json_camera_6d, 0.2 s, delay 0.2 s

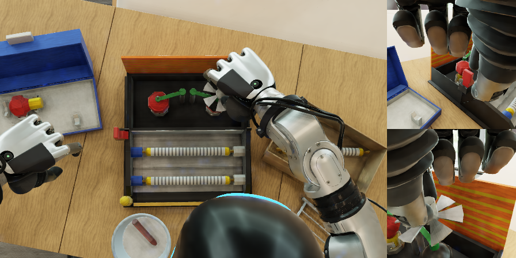R 42 -56 745, -25 18 95, 49 87 -3, 14, tips -9 -92 134, -11 -117 135, 0 -89 87, 13 -92 84, 29 -94 79. L -188 48 696, 25 23 94, 66 -75 1, 25, tips -7 86 142, -9 123 145, 3 86 87, 16 91 87, 32 92 84. Camera 879, 3 -16 -99
{"right": {"position": [0.042, -0.056, 0.745], "rotation": [0.833, -0.462, 0.304, 0.494, 0.869, -0.033], "gripper": 0.014, "thumb": [-0.009, -0.092, 0.134], "index": [-0.011, -0.117, 0.135], "middle": [0.000, -0.089, 0.087], "ring": [0.013, -0.092, 0.084], "little": [0.029, -0.094, 0.079]}, "left": {"position": [-0.188, 0.048, 0.696], "rotation": [-0.708, -0.619, 0.340, 0.660, -0.751, 0.008], "gripper": 0.025, "thumb": [-0.007, 0.086, 0.142], "index": [-0.009, 0.123, 0.145], "middle": [0.003, 0.086, 0.087], "ring": [0.016, 0.091, 0.087], "little": [0.032, 0.092, 0.084]}}

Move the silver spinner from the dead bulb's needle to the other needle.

{"right": {"position": [0.042, -0.058, 0.742], "rotation": [0.834, -0.457, 0.310, 0.489, 0.872, -0.030], "gripper": 0.006, "thumb": [-0.010, -0.092, 0.134], "index": [-0.011, -0.117, 0.135], "middle": [0.000, -0.089, 0.087], "ring": [0.013, -0.092, 0.084], "little": [0.029, -0.094, 0.079]}, "left": {"position": [-0.188, 0.048, 0.696], "rotation": [-0.708, -0.619, 0.340, 0.660, -0.751, 0.008], "gripper": 0.024, "thumb": [-0.007, 0.086, 0.142], "index": [-0.009, 0.122, 0.145], "middle": [0.003, 0.086, 0.087], "ring": [0.016, 0.091, 0.087], "little": [0.032, 0.092, 0.084]}}
